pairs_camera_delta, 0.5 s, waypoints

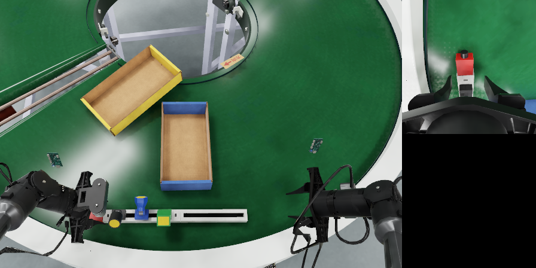R 223 172 780, -57 20 80, -4 -98 22, 49. L -251 193 805, 36 40 84, -2 -90 44, 49. Camera 850, 5 -48 -88

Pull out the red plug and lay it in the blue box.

R: position x=-8 y=-3 z=+2 rotation rx=-1.7 ry=-3.3 rz=+2.7 grip=+1 | L: position x=+0 y=-4 z=-19 rotation rx=-2.3 ry=+1.9 rz=-1.6 grip=+1
